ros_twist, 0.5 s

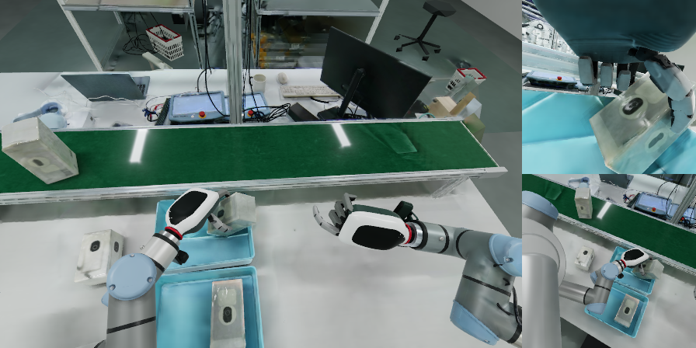R 439 -209 225, 62 53 -58, -6 77 64, 91, tips 38 56 200, 45 164 207, 32 113 125, 3 132 143, -23 143 118. L 456 117 126, 15 -69 -71, 98 19 2, 94, tips -29 60 201, -37 170 209, -19 114 125, -3 124 104, 16 127 84. Camera 152 28 825, 55 -3 -83, 3 -100 6

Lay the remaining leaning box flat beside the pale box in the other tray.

right_twist: {linear: {x: 0.000, y: 0.000, z: 0.000}, angular: {x: 0.00, y: 0.00, z: 0.00}}
right_gripper: {position: 0.096}
right_thumb: {thumb_x: 0.000, thumb_y: 0.000, thumb_z: 0.000}
right_index: {index_x: 0.000, index_y: 0.000, index_z: 0.000}
right_middle: {middle_x: 0.000, middle_y: 0.000, middle_z: 0.000}
right_ring: {ring_x: 0.000, ring_y: 0.000, ring_z: 0.000}
right_little: {little_x: 0.000, little_y: 0.000, little_z: 0.000}
left_twist: {linear: {x: -0.002, y: 0.007, z: -0.011}, angular: {x: 0.00, y: 0.00, z: 0.00}}
left_gripper: {position: 0.096}
left_thumb: {thumb_x: 0.000, thumb_y: 0.000, thumb_z: 0.000}
left_index: {index_x: 0.000, index_y: 0.000, index_z: 0.000}
left_middle: {middle_x: 0.000, middle_y: 0.000, middle_z: 0.000}
left_ring: {ring_x: 0.000, ring_y: 0.000, ring_z: 0.000}
left_little: {little_x: 0.000, little_y: 0.000, little_z: 0.000}
